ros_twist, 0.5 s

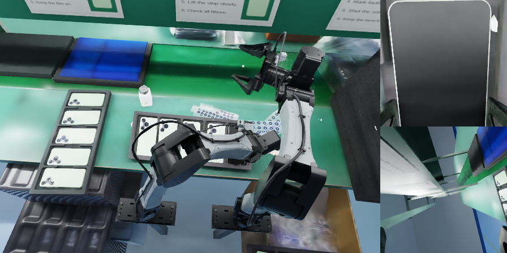R 384 -106 365, 49 87 -6, -21 5 -98, 98. L 258 -152 56, 54 3 -84, -2 -100 -5, 77. Camera -126 16 832, 51 2 -86, 7 -100 1

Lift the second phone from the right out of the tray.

right_twist: {linear: {x: 0.000, y: 0.000, z: 0.000}, angular: {x: 0.00, y: 0.00, z: 0.00}}
right_gripper: {position: 0.098}
left_twist: {linear: {x: -0.004, y: 0.016, z: 0.048}, angular: {x: -0.12, y: -0.07, z: -0.03}}
left_gripper: {position: 0.084}
